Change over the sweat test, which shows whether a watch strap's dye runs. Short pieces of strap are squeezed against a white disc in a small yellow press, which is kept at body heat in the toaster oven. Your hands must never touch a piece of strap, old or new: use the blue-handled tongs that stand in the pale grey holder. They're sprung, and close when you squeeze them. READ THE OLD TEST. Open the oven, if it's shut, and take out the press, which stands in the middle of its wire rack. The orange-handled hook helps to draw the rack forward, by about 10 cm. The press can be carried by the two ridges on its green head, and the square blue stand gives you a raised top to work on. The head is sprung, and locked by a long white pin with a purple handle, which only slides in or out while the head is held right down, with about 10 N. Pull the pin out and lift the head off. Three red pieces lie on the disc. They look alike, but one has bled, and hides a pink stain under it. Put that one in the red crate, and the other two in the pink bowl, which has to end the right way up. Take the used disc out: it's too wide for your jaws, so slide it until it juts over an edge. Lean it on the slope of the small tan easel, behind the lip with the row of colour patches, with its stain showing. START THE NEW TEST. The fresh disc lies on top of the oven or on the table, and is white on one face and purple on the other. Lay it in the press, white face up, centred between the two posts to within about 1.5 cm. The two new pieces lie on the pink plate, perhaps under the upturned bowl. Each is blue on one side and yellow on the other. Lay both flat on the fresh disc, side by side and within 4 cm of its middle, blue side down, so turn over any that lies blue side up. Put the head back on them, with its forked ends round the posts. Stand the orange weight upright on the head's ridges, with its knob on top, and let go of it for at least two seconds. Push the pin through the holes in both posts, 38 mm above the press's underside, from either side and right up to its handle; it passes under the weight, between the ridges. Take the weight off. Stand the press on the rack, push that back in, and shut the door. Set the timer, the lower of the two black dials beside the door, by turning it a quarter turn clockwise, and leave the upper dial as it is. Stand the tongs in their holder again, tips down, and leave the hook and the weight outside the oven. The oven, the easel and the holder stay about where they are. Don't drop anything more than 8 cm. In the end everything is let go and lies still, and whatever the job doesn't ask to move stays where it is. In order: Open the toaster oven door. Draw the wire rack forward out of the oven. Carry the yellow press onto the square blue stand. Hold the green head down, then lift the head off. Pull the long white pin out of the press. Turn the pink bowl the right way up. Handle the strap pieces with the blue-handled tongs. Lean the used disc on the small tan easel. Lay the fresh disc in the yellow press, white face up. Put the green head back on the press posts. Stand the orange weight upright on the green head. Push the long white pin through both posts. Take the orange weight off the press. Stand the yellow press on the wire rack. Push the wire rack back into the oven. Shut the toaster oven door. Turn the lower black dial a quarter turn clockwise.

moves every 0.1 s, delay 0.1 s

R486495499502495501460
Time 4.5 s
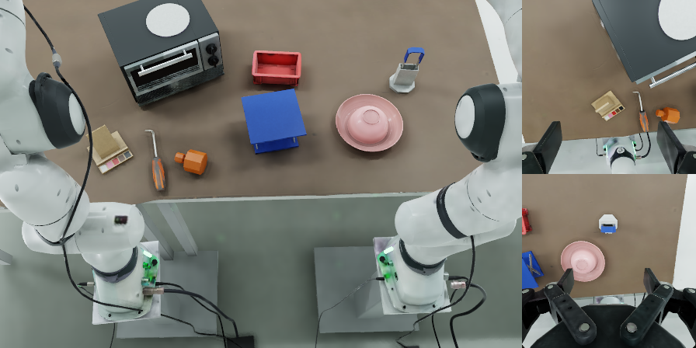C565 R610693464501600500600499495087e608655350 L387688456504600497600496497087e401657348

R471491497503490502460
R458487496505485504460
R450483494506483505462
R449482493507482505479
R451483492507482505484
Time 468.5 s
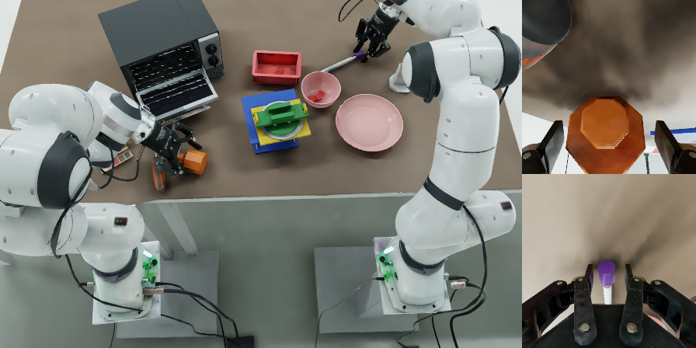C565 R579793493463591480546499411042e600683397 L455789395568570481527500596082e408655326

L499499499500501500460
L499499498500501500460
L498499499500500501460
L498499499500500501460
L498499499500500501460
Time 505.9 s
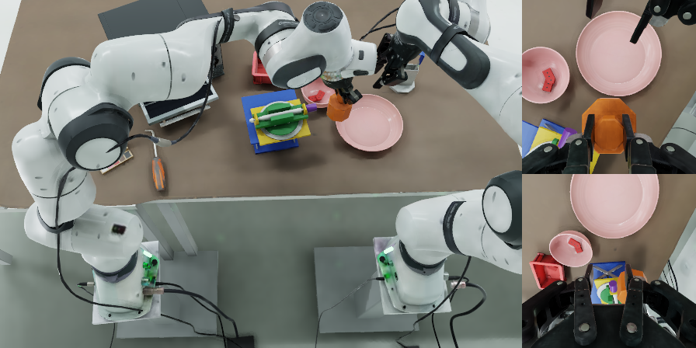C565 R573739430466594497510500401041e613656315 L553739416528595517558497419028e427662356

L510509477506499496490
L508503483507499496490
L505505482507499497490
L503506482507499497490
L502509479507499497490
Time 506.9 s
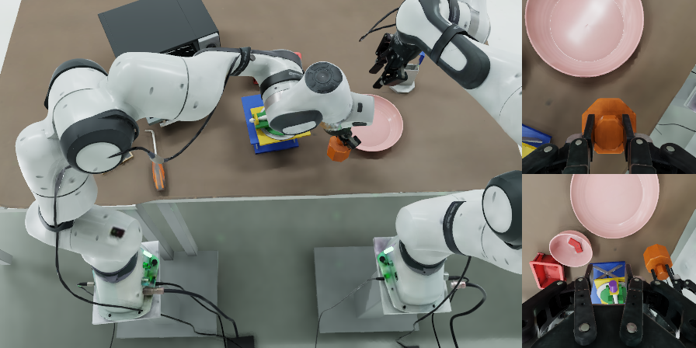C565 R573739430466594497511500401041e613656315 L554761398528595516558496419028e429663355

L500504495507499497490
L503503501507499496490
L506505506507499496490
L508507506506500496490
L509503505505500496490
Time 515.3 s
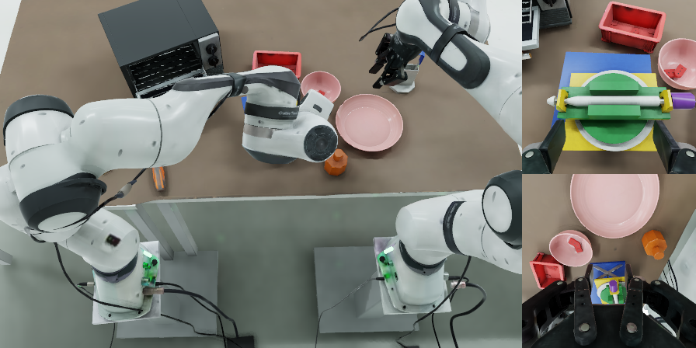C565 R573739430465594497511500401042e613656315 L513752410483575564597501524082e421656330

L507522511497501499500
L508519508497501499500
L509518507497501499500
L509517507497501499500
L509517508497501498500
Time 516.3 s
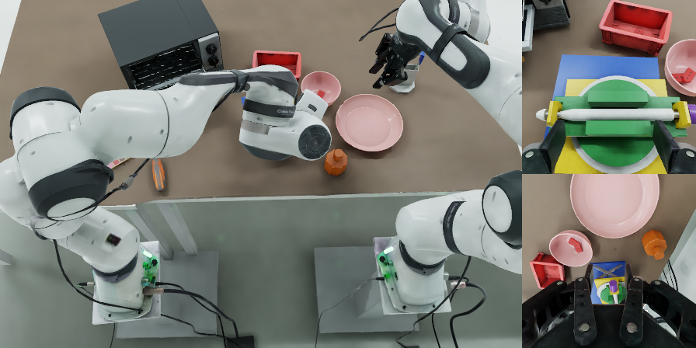C565 R573739430465594497511500401042e613656315 L512758415483575564597501524082e422656334

L510510503497501498500
L510509503497501498500
L509509502497500498500
L508509502497500499500
L507507502
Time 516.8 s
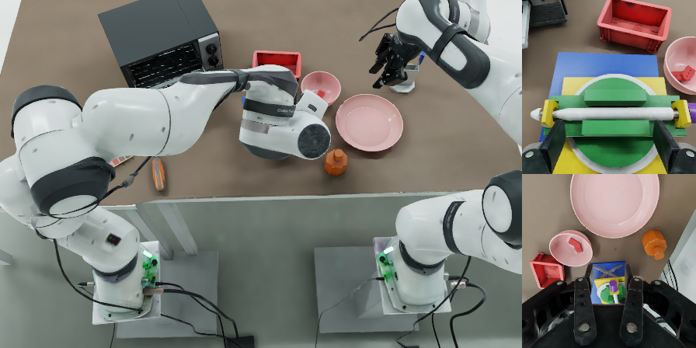C565 R573739430465594497511500401042e613656315 L513759415484576563597500524082e423657335

L507503501
L506500500
L503498500
L500497499
L498497499
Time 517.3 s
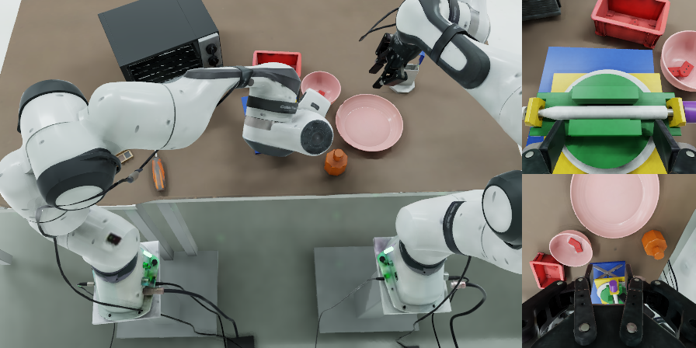C565 R573739430465594497511500401042e613656315 L515761416485577562597500524082e424657338

L497498499
L496498500
L496498500
L497498500
L497498500
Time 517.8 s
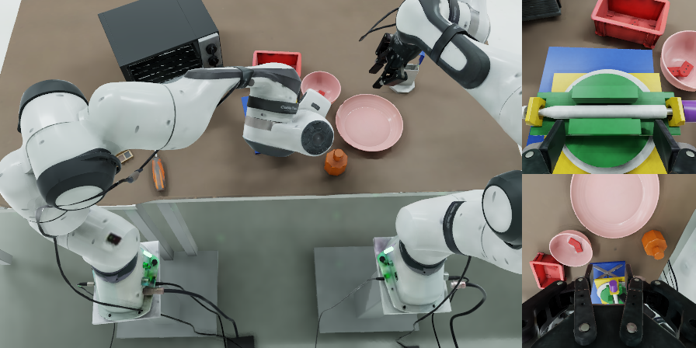C565 R573739430465594497511500401042e613656315 L515761415485577562597500524082e424657338

L498498500
L498498500
L499498500
L499498500
L499498500
L499498500
hold
L499500500500500500460
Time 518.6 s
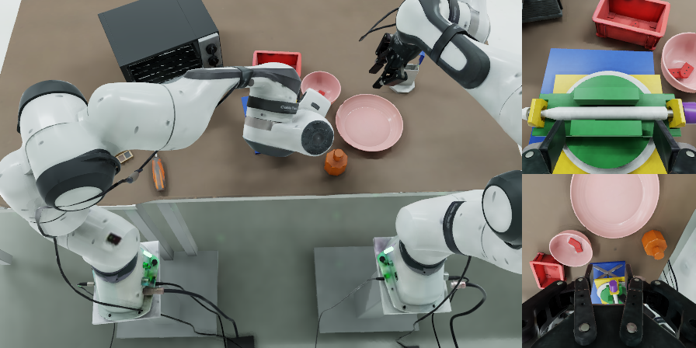C565 R573739430465594497511500401042e613656315 L515760416484577562597500524082e424657338

L499501499500500500460
L499501499500500500460
L499502499500500500460
L500502499500501500460
L500502499500501500460
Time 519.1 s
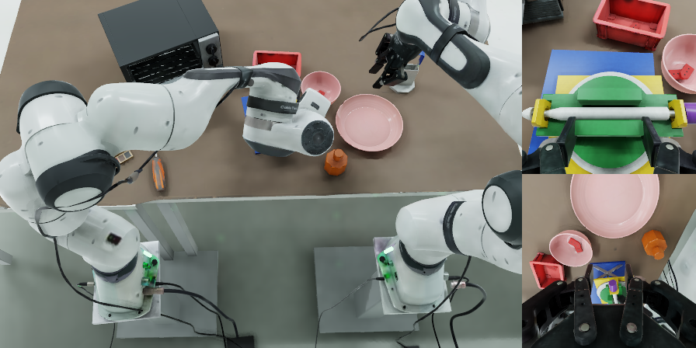C565 R573739430465594497511500401042e613656315 L514760416484577562597500524063e424657337

L500502499500501500460
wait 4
L500492499
L500481499
L498472500
L495462501
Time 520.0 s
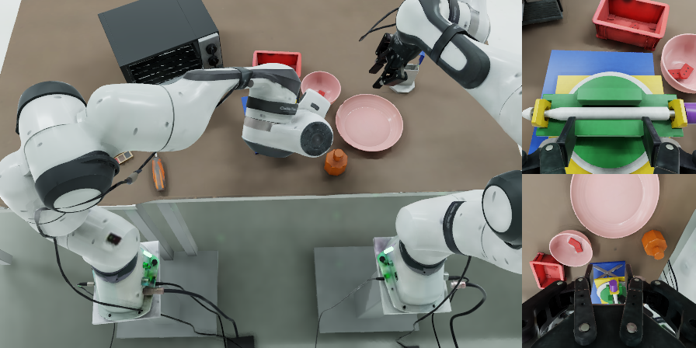C565 R573739430465594497511500401042e613656315 L514760415485577562597501523063e423657336

L482459507500498500490
L469459512500497499490
L459463516500496500490
L453470517500496499490
L451475517501496499490
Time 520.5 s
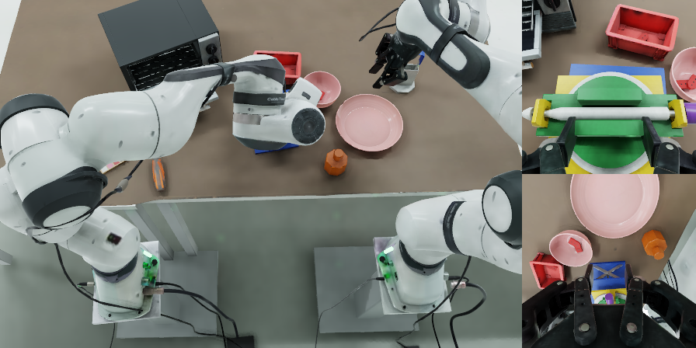C565 R573739430465594497511500401042e613656315 L505752418482577561596501527063e418656328

L451478515501497499490
L452480515500497499490
L453481514500497499490
L453480515500497498490
L468481510
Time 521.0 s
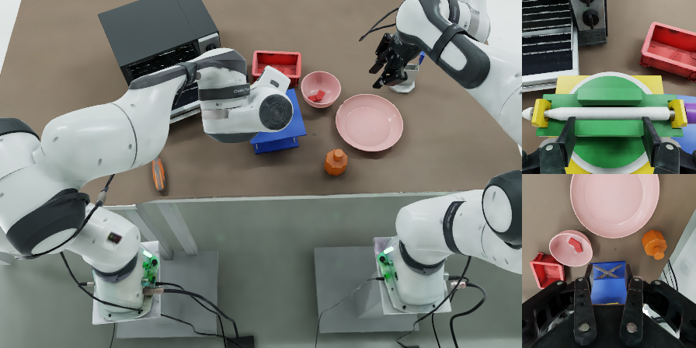C565 R573739430465594497511500401042e613656315 L486751424478577560595502532063e412656318

L469481510500498498490
L467482511
L462482514500498499490
L457482516500497499490
L455482517501497498490
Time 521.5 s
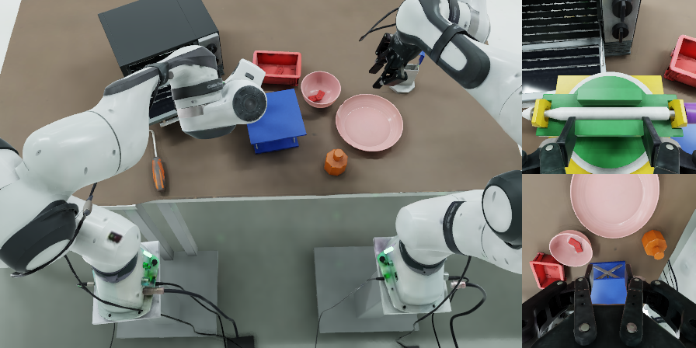C565 R573739430465594497511500401042e613656315 L473751427476577559594502535063e408656312

L455482516501497498490
L455482516501498498490
L455482516501498499490
L458482516501498499490
L470482513
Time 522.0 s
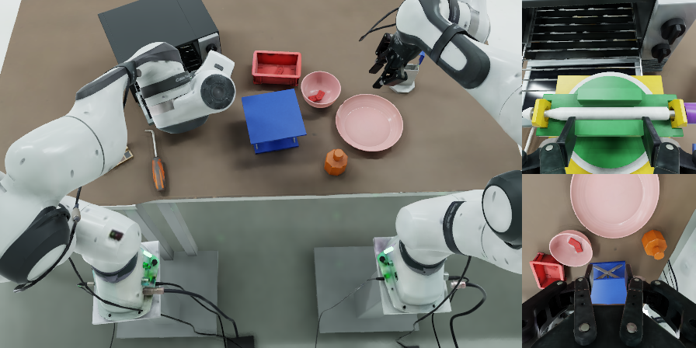C565 R573739430465594497511500401042e613656315 L453751432473578557591502540063e405658307

L476482513502499499490
L480482512
L482482512
L483481513503500500490
L484481512503500500490
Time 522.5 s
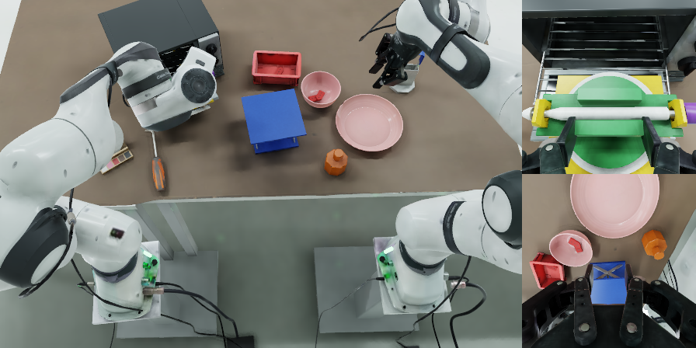C565 R573739430465594497511500401042e613656315 L445752434473579555590501543063e404658304

L487480512503501500490
L489479512504501500490
L489479512504501501490
L489479512504501501490
L490479511503501501490
